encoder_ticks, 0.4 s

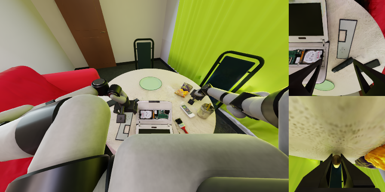R joints -39 34 -37 -48 -81 -20 -42, 601 -437 18, 33 -38 -86, 77 64 0, 22. L joints -9 76 -13 -143 -27 -49 -86, 344 173 156, 0 -2 -100, 2 100 -2, 89. Torso joints 600. Base. Camera 61 61 602, 70 1 -71, 0 -100 -1
1603,2439,1632,1506,1131,1819,1570,22,1950,2913,1901,426,1739,1485,1065,89,600,0,0,2048

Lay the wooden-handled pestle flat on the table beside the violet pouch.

1603,2438,1632,1507,1130,1818,1571,41,1950,2913,1901,426,1739,1485,1065,89,600,0,0,2048
